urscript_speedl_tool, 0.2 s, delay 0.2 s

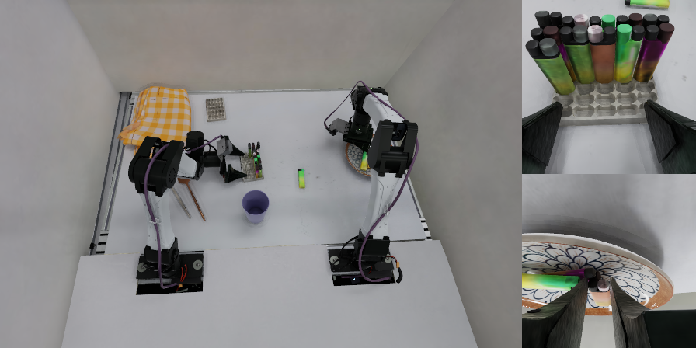R 417 885 587, 13 98 -11, 31 7 95, 22. L -55 890 513, 98 17 14, 14 0 -99, 90. Camera 917, 1 88 47, 100 -2 0

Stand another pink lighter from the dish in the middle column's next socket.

speedl(in_tool([-0.015, -0.003, -0.110, -0.02, 0.00, 0.00]), a=5) # right
rq_move(236) # right
speedl(in_tool([0.000, 0.000, 0.000, 0.00, 0.00, 0.00]), a=5) # left
rq_move(17) # left
